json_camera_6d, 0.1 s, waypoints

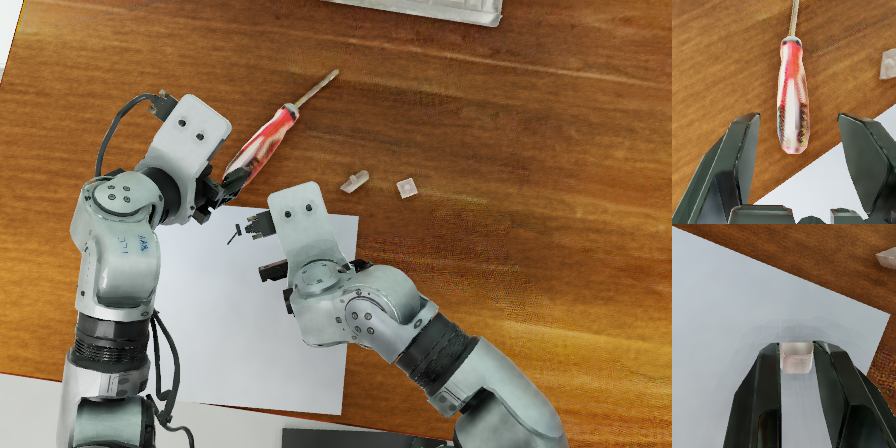R -26 27 848, -12 -27 96, 96 -27 5, 17. L -109 -65 807, 46 -36 82, 77 61 -17, 45. Camera 855, 0 -23 -97
{"right": {"position": [-0.026, 0.027, 0.848], "rotation": [-0.248, -0.924, -0.292, 0.961, -0.273, 0.046], "gripper": 0.017}, "left": {"position": [-0.109, -0.065, 0.807], "rotation": [0.440, -0.706, -0.555, 0.773, 0.612, -0.166], "gripper": 0.045}}

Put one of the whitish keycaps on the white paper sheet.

{"right": {"position": [-0.030, 0.028, 0.850], "rotation": [-0.243, -0.922, -0.302, 0.962, -0.270, 0.050], "gripper": 0.032}, "left": {"position": [-0.109, -0.065, 0.807], "rotation": [0.445, -0.702, -0.557, 0.770, 0.617, -0.163], "gripper": 0.045}}
